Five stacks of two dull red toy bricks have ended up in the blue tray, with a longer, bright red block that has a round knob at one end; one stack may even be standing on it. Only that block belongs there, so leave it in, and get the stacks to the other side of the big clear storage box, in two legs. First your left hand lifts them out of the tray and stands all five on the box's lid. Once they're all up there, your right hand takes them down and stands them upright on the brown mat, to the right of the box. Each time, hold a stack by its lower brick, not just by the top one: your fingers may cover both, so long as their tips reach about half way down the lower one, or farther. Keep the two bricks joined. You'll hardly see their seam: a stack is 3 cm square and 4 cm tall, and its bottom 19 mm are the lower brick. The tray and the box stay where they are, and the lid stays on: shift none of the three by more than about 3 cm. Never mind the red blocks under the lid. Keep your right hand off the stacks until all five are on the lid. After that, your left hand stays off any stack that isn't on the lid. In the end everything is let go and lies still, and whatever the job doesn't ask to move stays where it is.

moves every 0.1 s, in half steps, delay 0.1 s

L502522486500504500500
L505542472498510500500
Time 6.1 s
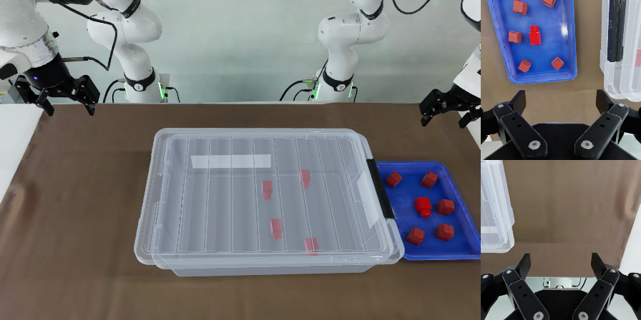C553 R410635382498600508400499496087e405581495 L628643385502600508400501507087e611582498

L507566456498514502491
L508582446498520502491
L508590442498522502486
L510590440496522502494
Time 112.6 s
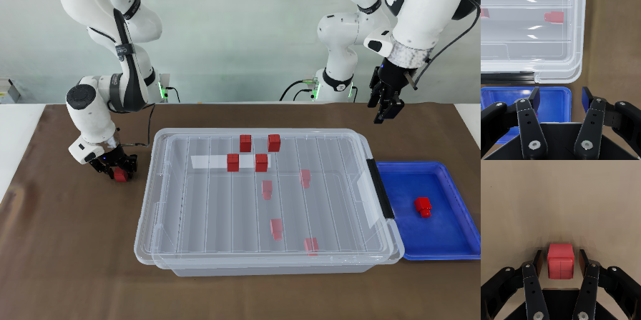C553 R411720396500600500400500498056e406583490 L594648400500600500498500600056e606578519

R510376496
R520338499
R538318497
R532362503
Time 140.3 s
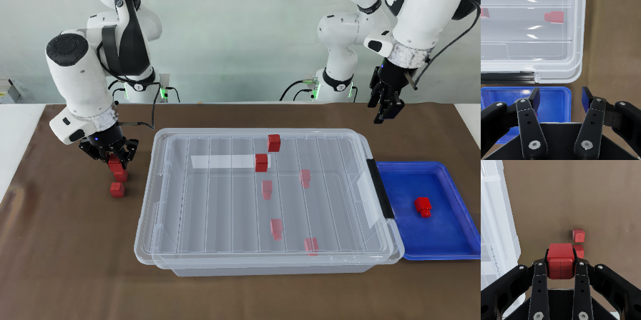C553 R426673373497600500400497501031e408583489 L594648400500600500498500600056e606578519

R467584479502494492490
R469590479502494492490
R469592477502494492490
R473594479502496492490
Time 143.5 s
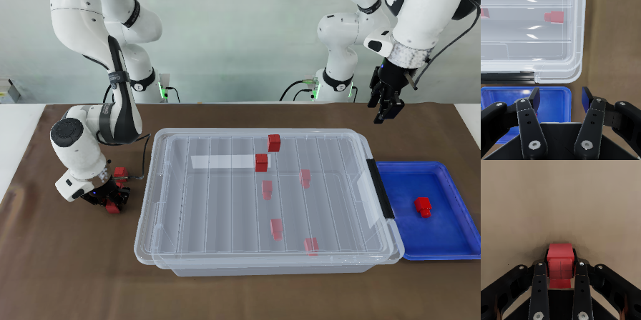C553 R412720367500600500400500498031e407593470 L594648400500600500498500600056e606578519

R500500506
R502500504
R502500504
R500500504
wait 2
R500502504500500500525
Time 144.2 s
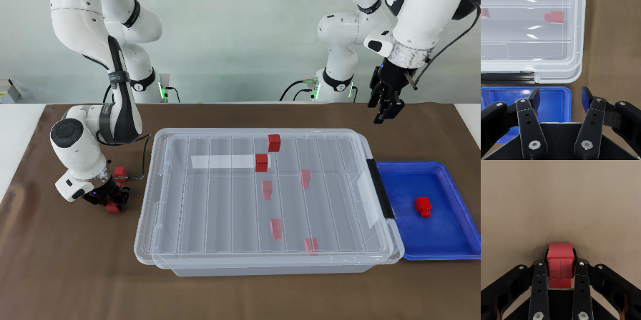C553 R412720368500600500400500498031e407593470 L594648400500600500498500600056e606578519

R500502504500500500525
R500502504500500500525
R500500502498500500515
R500480500
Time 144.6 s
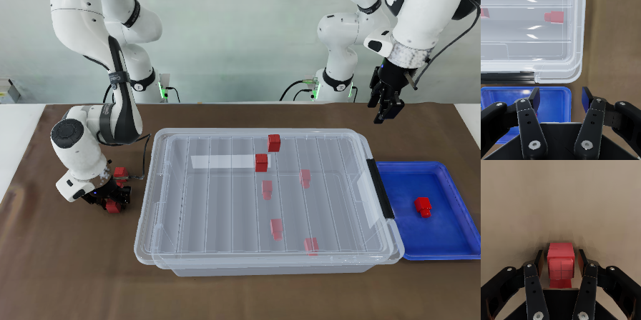C553 R412721368500600501400500498055e408593470 L594648400500600500498500600056e606578519

R500458498
R502420498
R502384500
R514348502
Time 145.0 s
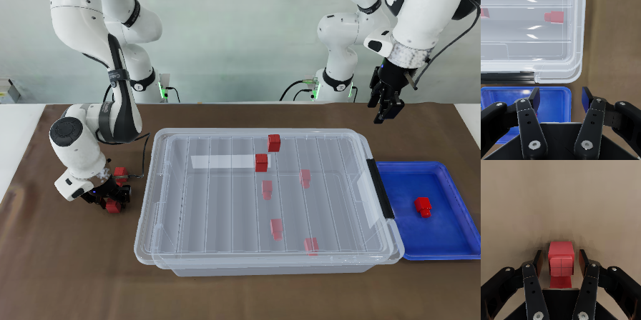C553 R412717368500600501400500498056e407592471 L594648400500600500498500600056e606578519

R524328505
R538322507
R546326509
R560336508498506502500
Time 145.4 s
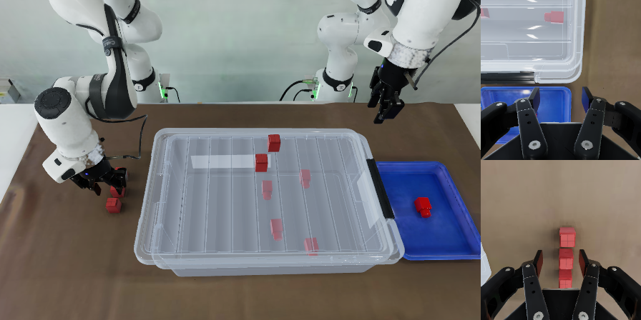C553 R416694368501600501400501496056e407587480 L594648400500600500498500600056e606578519

R570346508498506502500
R592366507498508502500
R606380507498506504500
R606410505498506504500
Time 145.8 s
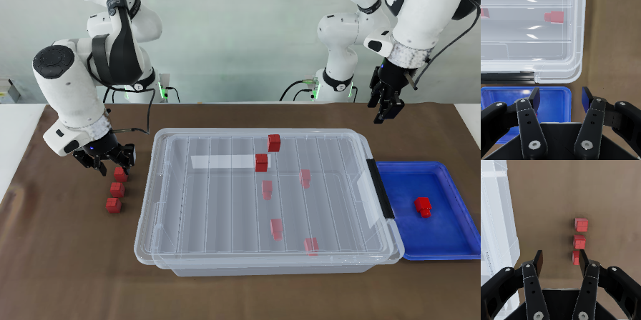C553 R428673369502600501400502496056e409584486 L594648400500600500498500600056e606578519

R598434503500506504500
R586456500498508504500
R580468498498508504500
R580478494498508506500
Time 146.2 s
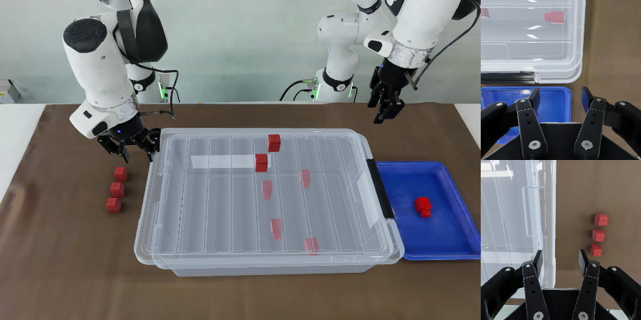C553 R445663372502600501400502495056e412584487 L594648400500600500498500600056e606578519

R584482492500508506500
R586482488500508506500
R586482486498508506500
R584482486498506506500
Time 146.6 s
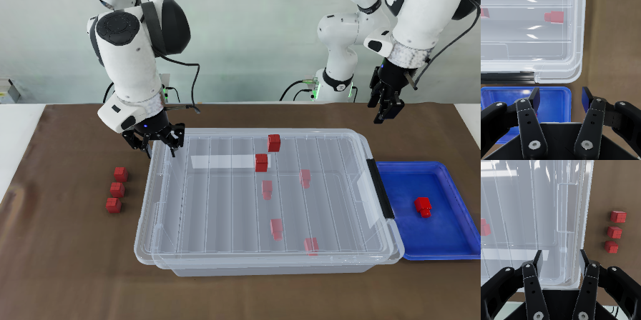C553 R459661374503600502400503496056e415585485 L594648400500600500498500600056e606578519

R584480486496506506500
R554484484496506508500
R548484483496508508500
R543484481496508508500
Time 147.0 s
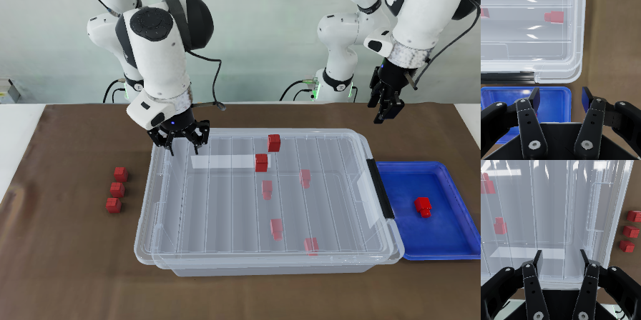C553 R473659375503600502400503495056e418587482 L594648400500600500498500600056e606578519

R543484483496508508500
R529486481496508508500
R525488481496508508500
R519488481496508508500
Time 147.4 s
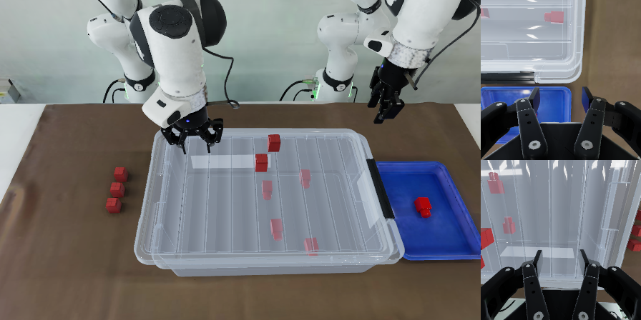C553 R480658375503600502400503496056e421589479 L594648400500600500498500600056e606578519

R517488480496508508500
R515488482496506508500
R513490482494506508500
R511490482494508508500
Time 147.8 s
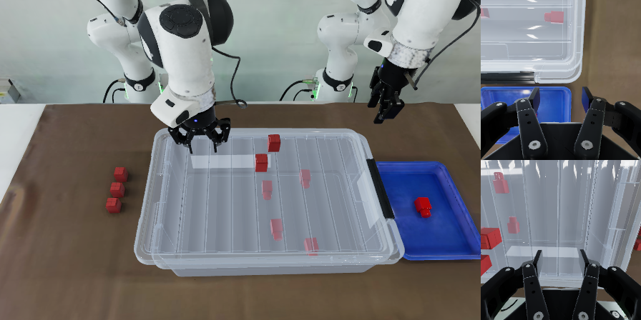C553 R484657375503600503400503496056e423590478 L594648400500600500498500600056e606578519

R511490482494508508500
R511490482494508508500
R505490482496508506500
R499492482496508506500
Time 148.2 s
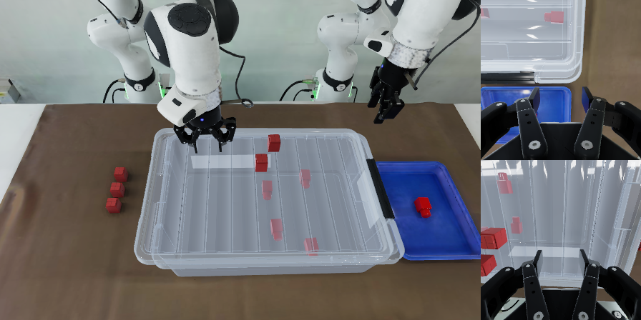C553 R487657375503600502400503496056e424591477 L594648400500600500498500600056e606578519

R493492482496508506500
R493492482496508506500
R493492482494508506500
R493492482494508506500
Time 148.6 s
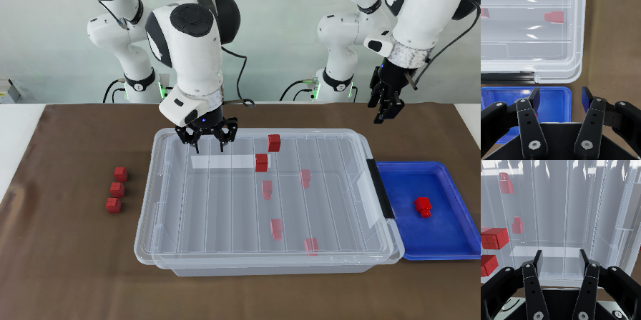C553 R487657375502600502400503496056e424591476 L594648400500600500498500600056e606578519

R492494486496506506500
R494496490
R496498494
R496500496
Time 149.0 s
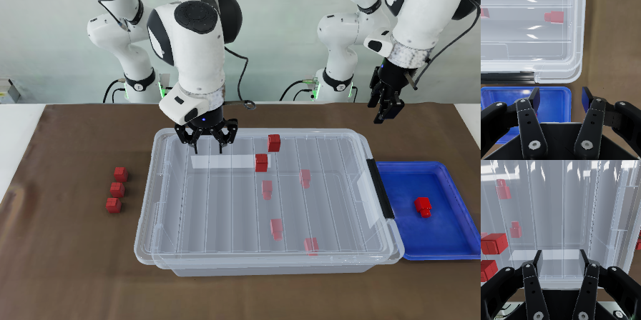C553 R487656373500600500400500499056e424592476 L594648400500600500498500600056e606578519

hold
hold
hold
hold
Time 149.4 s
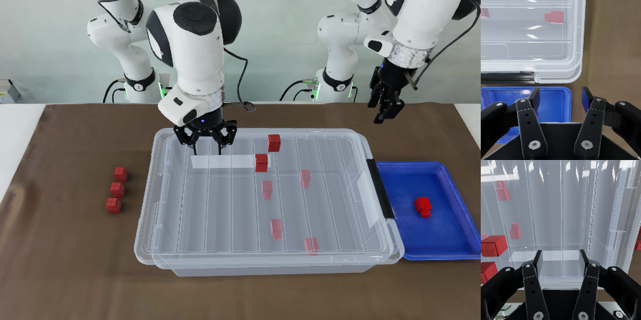C553 R486656373500600500400500499056e424592475 L594648400500600500498500600056e606578519

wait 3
R510460502
R522420505
R552422505
R580446502
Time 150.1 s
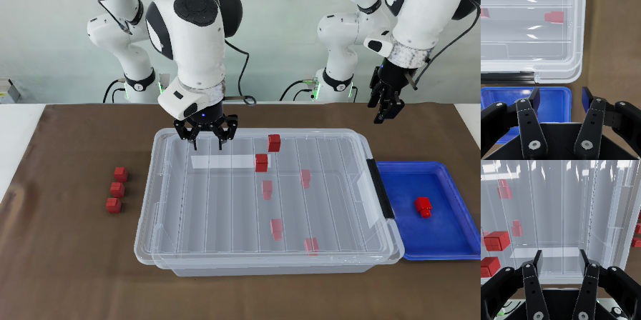C553 R487650374500600501400500499056e425593475 L594648400500600500498500600056e606578519

R600486499
R610514497
R610530495
R608532495
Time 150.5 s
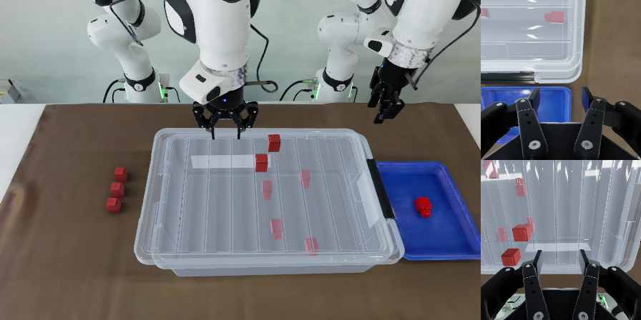C553 R499646376500600501400500499056e431597471 L594648400500600500498500600056e606578519

R600540497
R594546497
R578562498
R564574498
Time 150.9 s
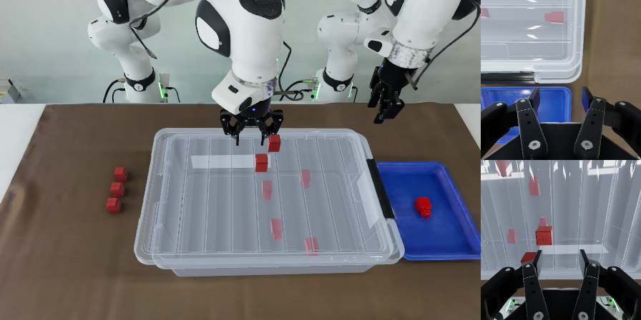C553 R513652377499600501400499499056e438605466 L594648400500600500498500600056e606578519

R544578497
R530574495
R516566498
R508544502
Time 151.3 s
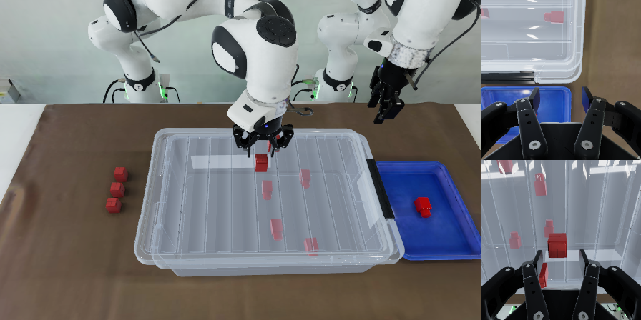C553 R519663376500600502400500499056e442609465 L594648400500600500498500600056e606578519

R504536504
R502530504
R500528504
R498526504
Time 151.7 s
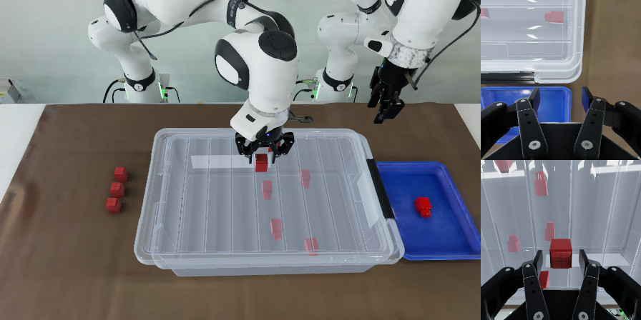C553 R520669376500600502400500499056e442609464 L594648400500600500498500600056e606578519

R496522504
R496520504
R494520506
R494520506
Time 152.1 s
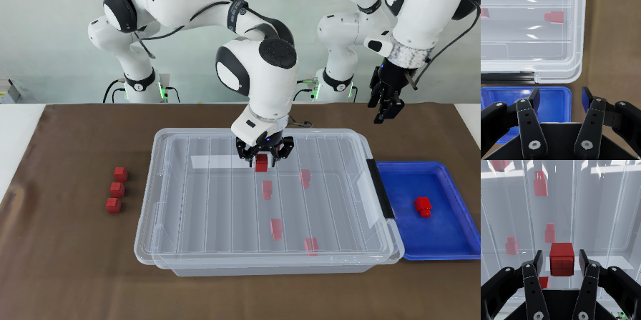C553 R521673376500600502400500499056e442609464 L594648400500600500498500600056e606578519

R494514506
R494506506
R494500506
R494496506
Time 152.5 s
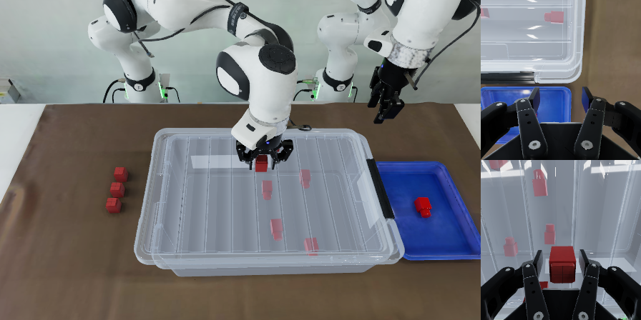C553 R521675376500600502400500499056e441609464 L594648400500600500498500600056e606578519

R494496506
R494496506
R492498508
R492500508
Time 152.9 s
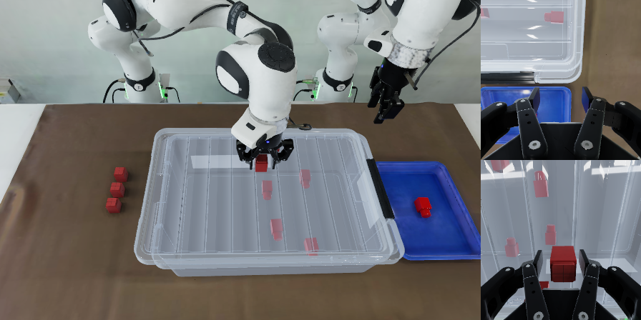C553 R521675376500600501400500499056e441608465 L594648400500600500498500600056e606578519

R494504506
R498504504
R502504500
R504504498
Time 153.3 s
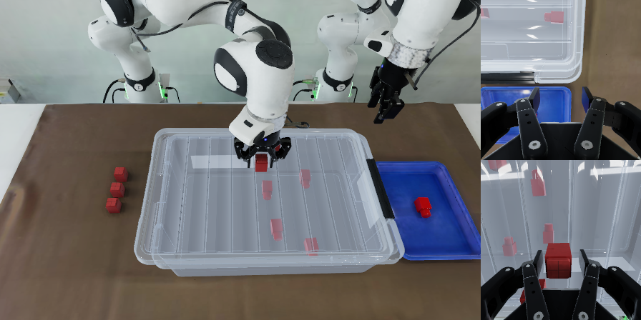C553 R519675377500600500400500499056e440606466 L594648400500600500498500600056e606578519

R504502498
R504500498
R506500498
R506500498
R506500498
R504500498
R504500498
R504500496
R504500496500502498460
R504502496500502498460
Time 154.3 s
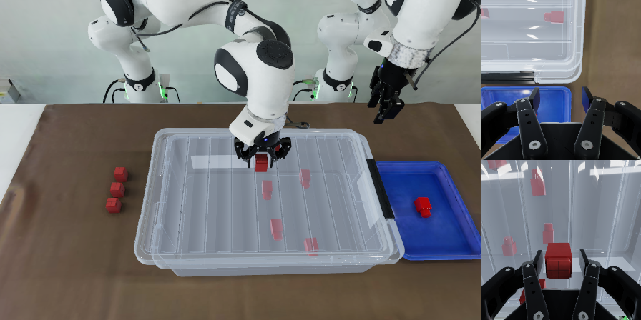C553 R520675377499600500400499499055e440606466 L594648400500600500498500600056e606578519

R504502498500500500460
R502502500500500500463
R502502500500500500469
R502502500500500500469
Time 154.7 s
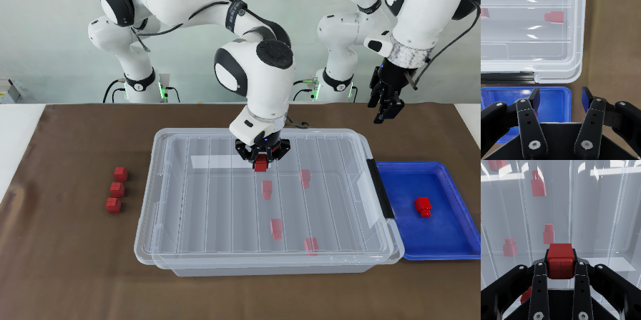C553 R520675377500600500400500499031e440606466 L594648400500600500498500600056e606578519

R502502498500500500469
R502482498
R502460498
R472438495
R444422492
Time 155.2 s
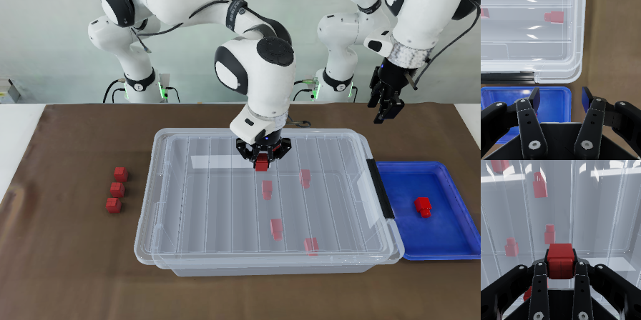C553 R520672376500600499400500500031e440606466 L594648400500600500498500600056e606578519

R416438488
R398454489
R388472493504496500490
R384486503506494500490
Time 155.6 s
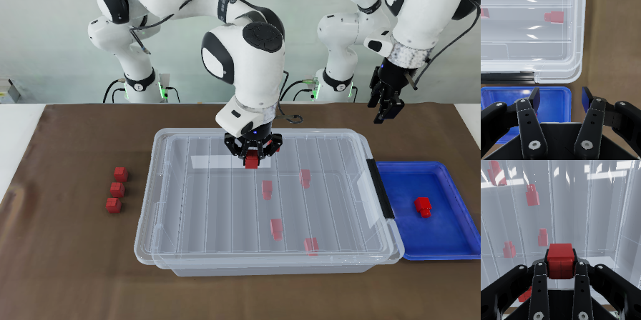C553 R511664371499600497400499502031e437604467 L594648400500600500498500600056e606578519

R386492509506494498490
R388494511506494498490
R390496511504494498490
R390496511504494498490
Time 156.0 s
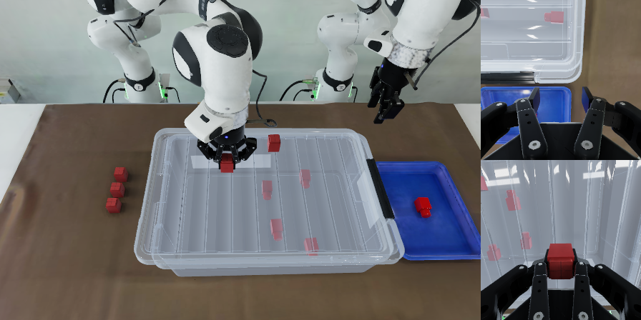C553 R496663367499600499400499502031e431600468 L594648400500600500498500600056e606578519

R392496511502494496490
R392496511502494496490
R394496511502494496490
R394496513502494496490
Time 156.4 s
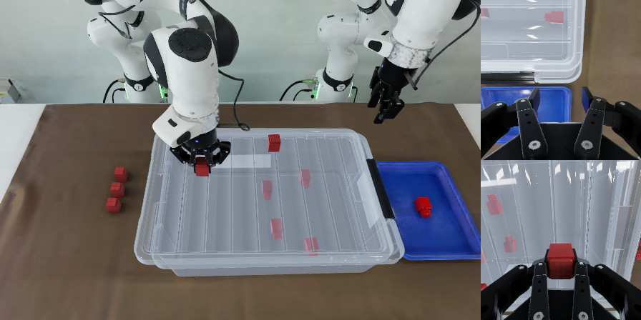C553 R481663364498600499400498502031e425596470 L594648400500600500498500600056e606578519

R396496511502494496490
R396498511502494496490
R398498511502494496490
R398498511502494496490
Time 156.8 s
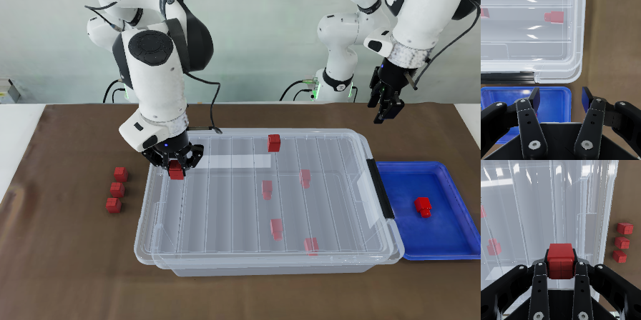C553 R466663361498600499400498502031e420593472 L594648400500600500498500600056e606578519

R400500511502494496490
R400500511502494496490
R402508511502494496490
R404514509500494496490
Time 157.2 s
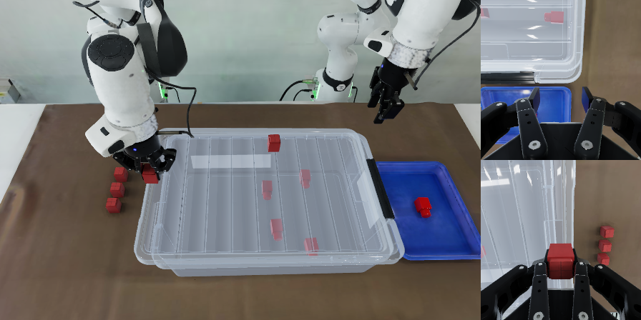C553 R451663359498600500400498502031e416592473 L594648400500600500498500600056e606578519

R408526509500494496490
R412534511500494494490
R418544514502494494490
R422552516502494494490
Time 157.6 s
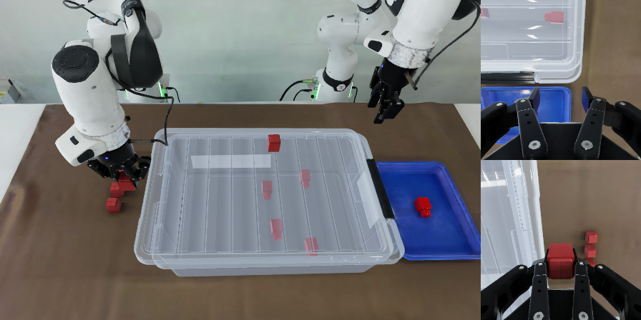C553 R437667356498600500400498501031e413591473 L594648400500600500498500600056e606578519

R428560516502494496490
R436568516502494496490
R444576514500494496490
R450584513500494494490
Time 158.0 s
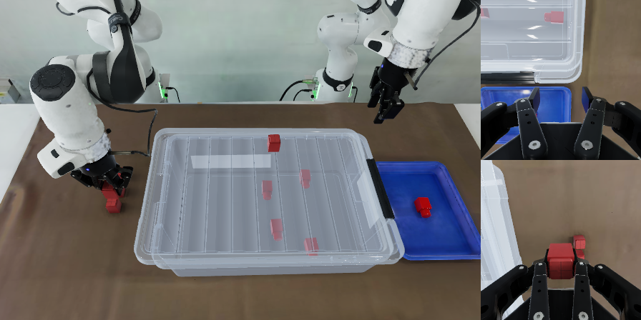C553 R426676355498600500400498501031e411591472 L594648400500600500498500600056e606578519

R454588511502494494490
R454592509502494494490
R458594507502494496490
R462594507502494496490
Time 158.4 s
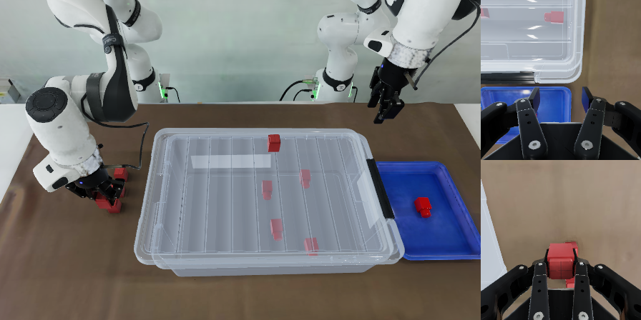C553 R418688354498600500400498501031e409593470 L594648400500600500498500600056e606578519

R470596509502494494490
R474596509500494494490
R482592511500494494490
R488582514500494496490
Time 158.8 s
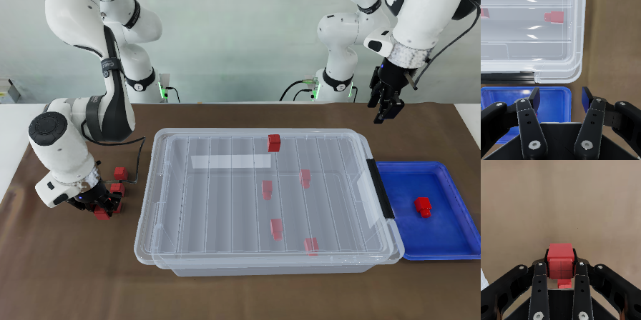C553 R413702353498600500400498501031e408596466 L594648400500600500498500600056e606578519

R494568516502494496490
R498544516502494496490
R498534514502494494490
R498530514500496494490
